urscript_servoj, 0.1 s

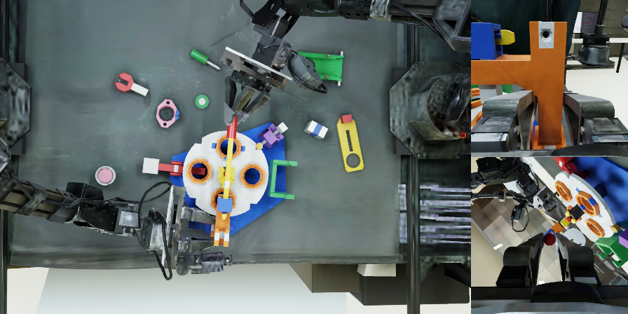R joints -25 19 22 79 80 178, -36 -35 157, -89 39 -26, -7 -66 -75, 16. L joints -38 34 31 -33 -69 13, -239 -10 93, -13 -99 -1, -99 13 1, 24. Camera -122 0 852, 3 -6 -100, 0 -100 6
servoj([-0.4320, 0.3355, 0.3868, 1.3794, 1.4025, 3.1087]) # right
rq_move(191) # right
servoj([-0.6605, 0.5947, 0.5366, -0.5846, -1.1961, 0.2258]) # left
rq_move(159) # left

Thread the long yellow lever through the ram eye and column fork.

servoj([-0.4351, 0.3274, 0.3965, 1.3781, 1.3906, 3.1144]) # right
rq_move(255) # right
servoj([-0.6621, 0.5950, 0.5362, -0.5851, -1.1968, 0.2319]) # left
rq_move(255) # left
